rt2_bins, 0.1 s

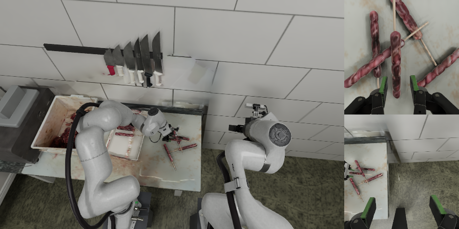R 353 -313 557, 51 0 -86, 0 -100 0, 91. L 486 51 69, -5 -31 -95, -99 14 1, 43. Camera -92 -1 1356, 52 4 -85, 10 -100 2

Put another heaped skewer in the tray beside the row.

0 128 128 128 128 128 128 0 128 126 123 128 128 128 135
